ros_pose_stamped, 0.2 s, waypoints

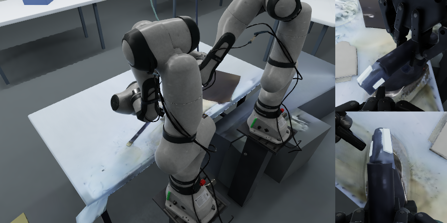R 336 -11 101, -2 -1 -100, 68 -73 0, 33. L 379 75 102, 0 -79 -62, -100 -3 3, 0. Camera -326 682 950, 55 -49 -68, -67 -74 0
right_pose: {position: {x: 0.3358, y: -0.0115, z: 0.1011}, orientation: {x: 0.930, y: 0.368, z: -0.010, w: 0.003}}
right_gripper: {position: 0.0331}
left_pose: {position: {x: 0.3786, y: 0.0751, z: 0.1016}, orientation: {x: 0.649, y: -0.622, z: 0.305, w: 0.315}}
left_gripper: {position: 0.0000}

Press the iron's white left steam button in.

right_pose: {position: {x: 0.3327, y: -0.0105, z: 0.0891}, orientation: {x: 0.933, y: 0.360, z: -0.001, w: 0.000}}
right_gripper: {position: 0.0003}
left_pose: {position: {x: 0.3760, y: 0.0712, z: 0.0983}, orientation: {x: 0.640, y: -0.631, z: 0.310, w: 0.309}}
left_gripper: {position: 0.0004}
